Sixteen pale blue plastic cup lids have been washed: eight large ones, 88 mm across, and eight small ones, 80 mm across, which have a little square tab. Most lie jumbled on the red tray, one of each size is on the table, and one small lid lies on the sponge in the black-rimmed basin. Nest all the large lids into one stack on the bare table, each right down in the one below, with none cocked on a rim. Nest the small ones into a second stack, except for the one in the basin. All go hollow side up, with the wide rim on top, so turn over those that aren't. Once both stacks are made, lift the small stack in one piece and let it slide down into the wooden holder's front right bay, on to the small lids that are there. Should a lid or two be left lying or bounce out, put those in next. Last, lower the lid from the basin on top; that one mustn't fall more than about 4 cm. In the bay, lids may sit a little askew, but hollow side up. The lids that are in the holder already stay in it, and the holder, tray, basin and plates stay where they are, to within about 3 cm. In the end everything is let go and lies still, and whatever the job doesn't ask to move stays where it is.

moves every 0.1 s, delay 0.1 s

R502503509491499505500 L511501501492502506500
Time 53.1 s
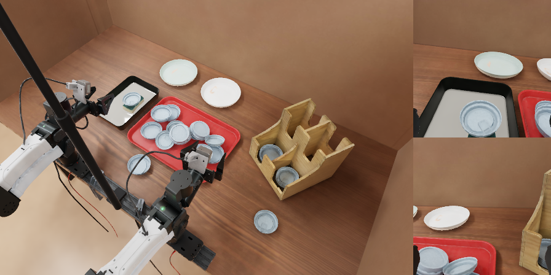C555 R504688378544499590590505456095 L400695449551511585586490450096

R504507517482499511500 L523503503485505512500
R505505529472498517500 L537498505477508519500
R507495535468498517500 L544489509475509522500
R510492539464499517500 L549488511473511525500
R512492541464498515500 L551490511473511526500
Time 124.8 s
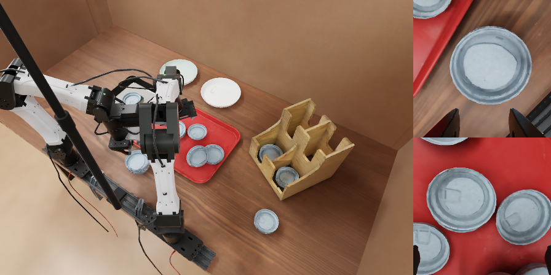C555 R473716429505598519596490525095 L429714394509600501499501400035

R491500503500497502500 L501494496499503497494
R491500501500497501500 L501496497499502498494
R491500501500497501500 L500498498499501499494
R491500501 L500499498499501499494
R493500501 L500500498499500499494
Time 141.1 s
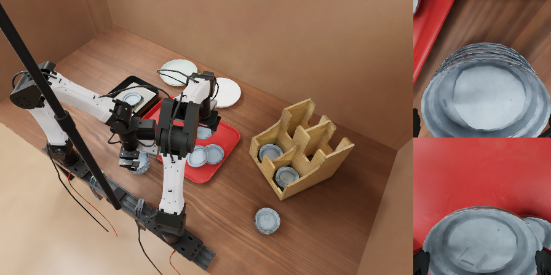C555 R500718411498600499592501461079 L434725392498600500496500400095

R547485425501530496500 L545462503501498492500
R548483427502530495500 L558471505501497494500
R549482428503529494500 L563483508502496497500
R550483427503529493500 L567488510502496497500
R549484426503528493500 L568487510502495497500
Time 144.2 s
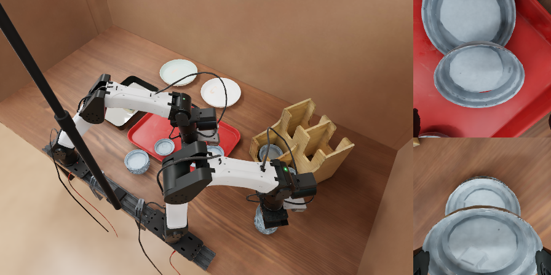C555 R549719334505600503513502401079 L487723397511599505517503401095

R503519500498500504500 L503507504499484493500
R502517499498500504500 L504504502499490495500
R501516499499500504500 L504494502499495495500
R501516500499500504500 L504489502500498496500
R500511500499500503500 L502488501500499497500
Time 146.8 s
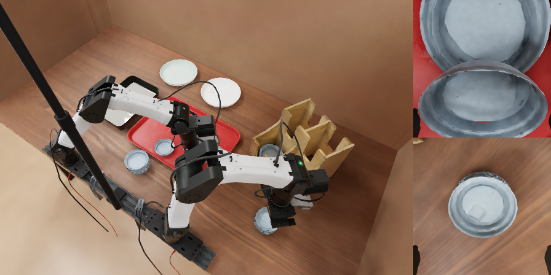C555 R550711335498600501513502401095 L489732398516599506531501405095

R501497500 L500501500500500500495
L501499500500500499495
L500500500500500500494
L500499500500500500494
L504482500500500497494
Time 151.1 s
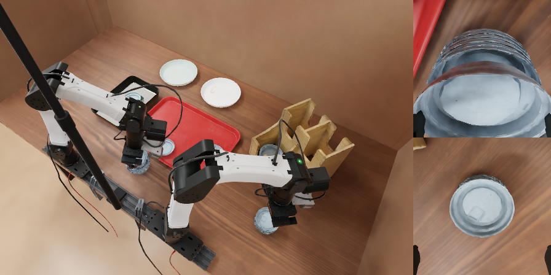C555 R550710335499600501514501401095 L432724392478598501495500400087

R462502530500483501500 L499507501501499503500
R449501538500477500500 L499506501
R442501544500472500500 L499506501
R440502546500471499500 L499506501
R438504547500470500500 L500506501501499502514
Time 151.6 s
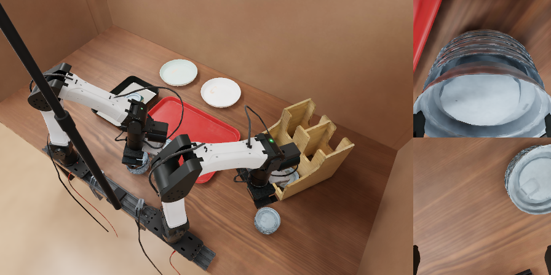C555 R531709352498600500545501411095 L432725392476597502495500400087

R438505547499471500500 L500504501501499501509
R438506546499472500500 L507485501501499497505
R438506544499473500500 L513467501501498494500
R439506543499474500500 L499461516504488492500
R440506543499475500500 L482462530507478489500
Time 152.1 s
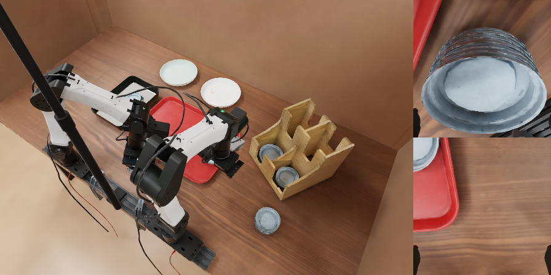C555 R504710375498600499582501443095 L433722392477597502497501400095

R442506545499475500500 L458470547511467490500
R444506550499475500500 L441480558513459493500
R445505553500475499500 L434487561513456494500
R445504553501474499500 L433488561513455494500
R447504551500474499500 L434488559512455493500
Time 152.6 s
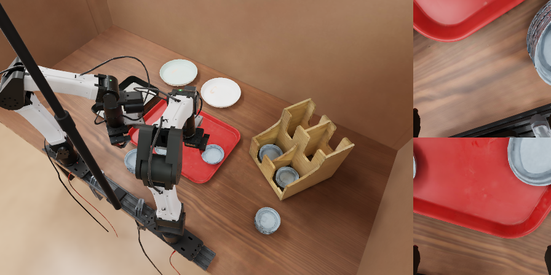C555 R478711396499600497598500482095 L411713414488599504550510414095

R449505549500474499500 L435488556511456493500
R459507538499478499500 L436488555510458493500
R469510528498482499500 L437488554509460492500
R483513516498488499500 L441489551507465492500
R492516509499492499500 L447489548506469491500
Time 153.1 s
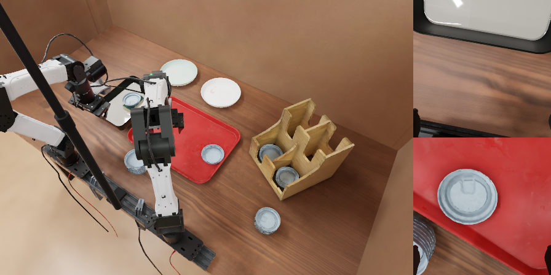C555 R461712412500600498600500509095 L387710436493599509592510463095

R498519502498496499500 L462488538505478491500
R500521502 L475487532505484491500
R501519498 L489488520504493494500
R501517494496498499500 L497490512504498496500
R502514493496498499500 L501491508504501497500
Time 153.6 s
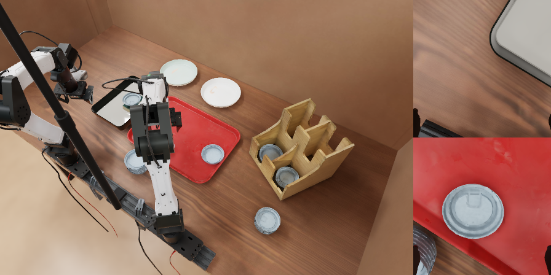C555 R460715414500600499599500513095 L372709447498599510600503494095

R502513493497499500500 L500491508504501498500
R502513493497499500500 L500491508504501498500
R502513493497499499500 L500491507504501499500
R501508496 L500493506503501499500
R501506498 L500495504
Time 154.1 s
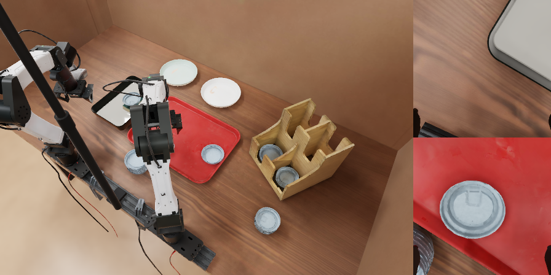C555 R460718413500600498599500514095 L373707448499599512600502493095

R501504499 L500496502
R501502499 L500498501
hold
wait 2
R495513498501500501500
R490526496502499502500
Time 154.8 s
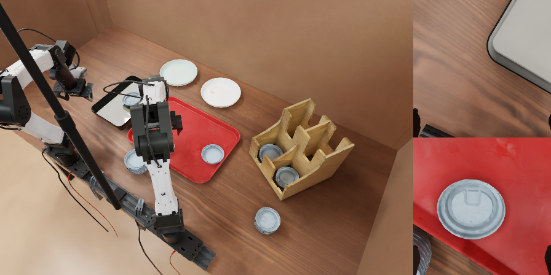C555 R460720414501600499599500514095 L373707449500599513600501493095

R490533493
R493532494
R496528497
R497525497
R497517497
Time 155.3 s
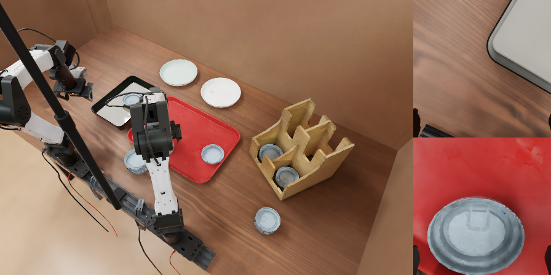C555 R458734412501600499599500516095 L373707449500599513600501493095

R497511498
R496505499
R496502499
R496501499499501502495
R496500499499501502495
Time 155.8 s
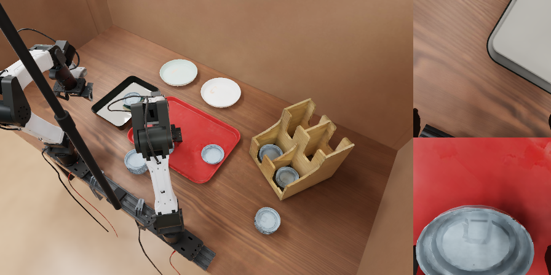C555 R458736412501600499599500516093 L373707449500599513600501493095

R496500500
R497500500
R497499500
R497499500
R497499501500501501495 L512500496500504500500
R498499501500500501495 L524501491499508500500
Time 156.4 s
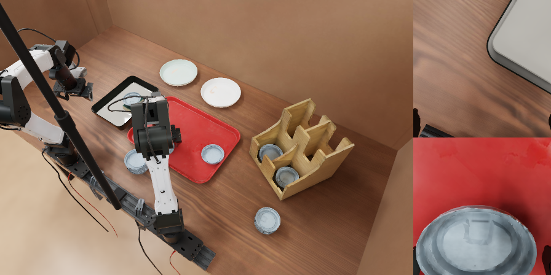C555 R458737411500600498599500515088 L373706449500599513600501492095

R499499501500500500494 L544502483499514500500
R500499501501500500494 L557504476497517500500
R499482508504500501494 L566507470496519501500
R499465514507501501494 L568508468496519501500
R516458500507509501495 L569509469496519502500
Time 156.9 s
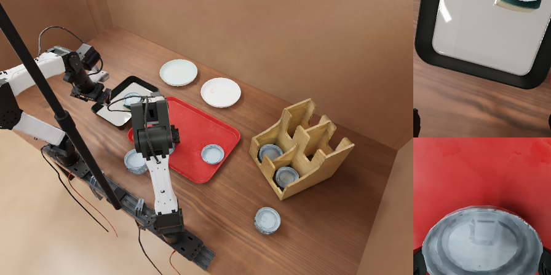C555 R458736411500600497599501515081 L395706442506599513593499464095

R533456485508517500495 L570508473498518502500
R553462463506526499507 L572507474499518501500
R567473448502532498500 L571507473500519501500
R570482440500534497500 L571508473500520502500
R568484440500534497500 L571508473501521502500
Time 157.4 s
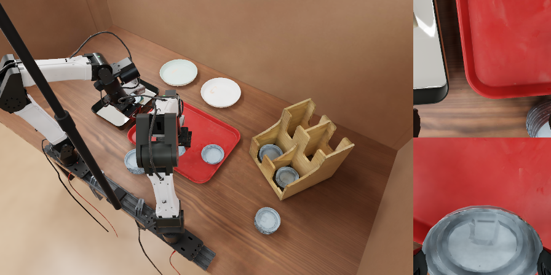C555 R476724397499600500599501484080 L431707429512599508573497432095

R567483440501534497500 L572509473501522501500
R567483441501534496500 L572509473502523501500
R566483442502533495500 L572510472502524501500
R566484442502532495500 L572511471502526501500
R565484441502530495500 L572512470503527501500
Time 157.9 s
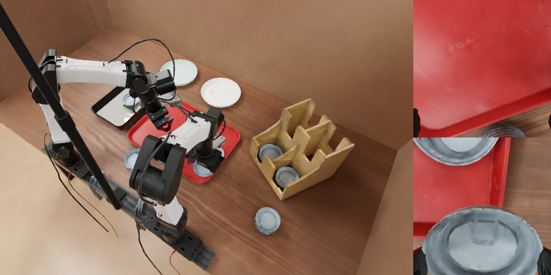C555 R503717374500600501577501437080 L464708419518598506549496413095

R564484440501529495500 L570513469503528502500
R563483441501527495500 L566514470503528502500
R565480444502527494500 L563516471504527502500
R567478447502526493500 L550518475503523502500
R565481447502526495500 L538521479502519502500
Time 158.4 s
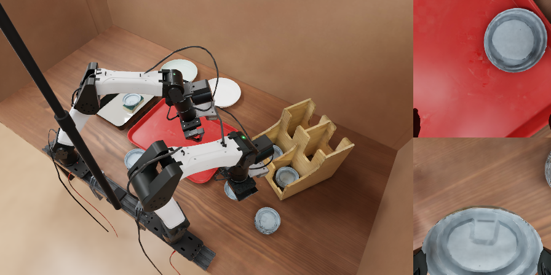C555 R529711350505600503540501408080 L494708409524597504519500402095

R554485454501522497500 L522525485501513504500
R545488460501519497500 L512527489501509504500
R530497474501512497500 L504530491500506505500
R519503484501507497500 L502531491500505505500
R510508491501504498500 L502527491500504504500
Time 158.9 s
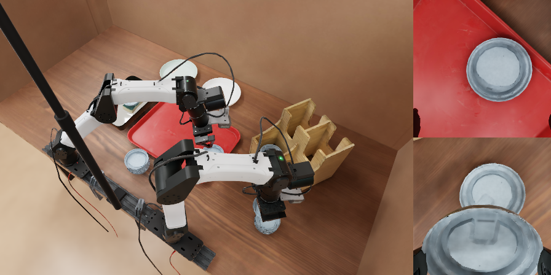C555 R545710336506600502516501401080 L501712407525597504510501400095

R507511494501502498500 L498525491500503505500
R503509494 L496523491500503506500
R499508493 L495523491500503506500
R498505494 L495523492500503506500
R499504494 L495523492500503506500
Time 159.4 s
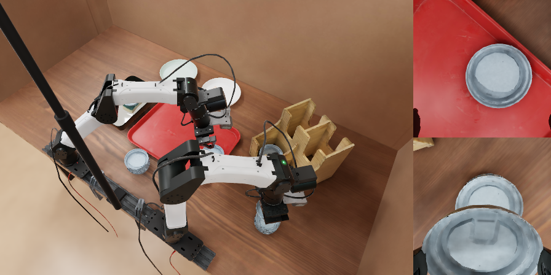C555 R547712336508600503515502401080 L502713407526597504509501400095

R499503494 L495522493500502506500
R499503494 L496516496500501504500
R499502495 L497508499
R499501497
L500498501
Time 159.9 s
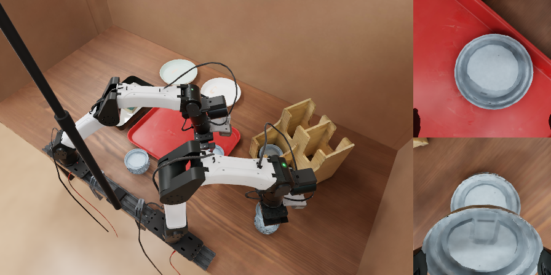C555 R547713335507600503513502401080 L501719405521598503507502400095

L501497501
L500497501
L501497501
L500497501
L500497501
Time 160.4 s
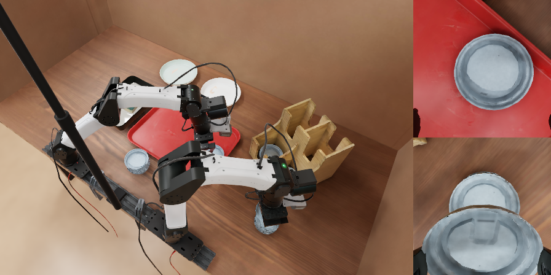C555 R547713335507600503514502401080 L501719405521598503507502400095

L500497501
L500496501
L501496500
L501496500
L501496500
L501496500
L501496500
L501496500
L501496500
L501496500
L501496500
L501496500
R504510500499500501500 L505508496498501499500
R507520500499501503500 L509519491497501499500
R506527499499501506500 L510529491497501499500
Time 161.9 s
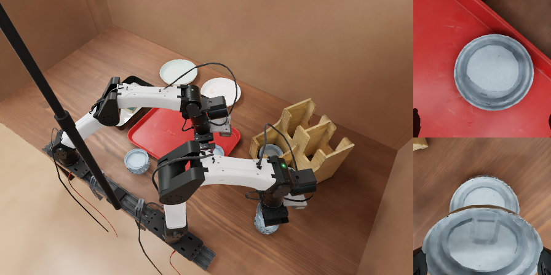C555 R549713335510599503514502401080 L502719405523597503507501400095

R503533499498501509500 L507541492497501502500
R500531499498501509500 L500550493497501506500
R499528499498500508500 L497554494498501508500
R498526499499500508500 L495549494498501508500
R498526499499500508500 L494541494498501506500
